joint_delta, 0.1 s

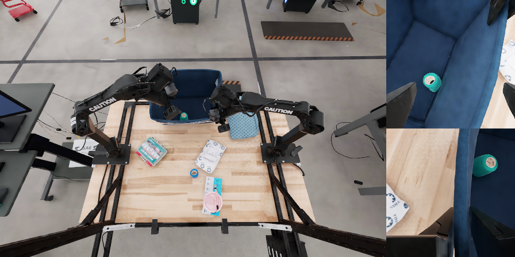R joints -19 90 78 -45 -2 -40, 134 -82 217, 15 52 -84, 91 26 32, 12. L joints 23 92 102 -64 1 0, 150 91 322, 22 -55 -81, -92 -38 0, 79. Camera -254 9 928, 42 0 -91, -1 -100 -1

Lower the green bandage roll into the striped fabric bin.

R489511519483487495488 L500500500500500500501
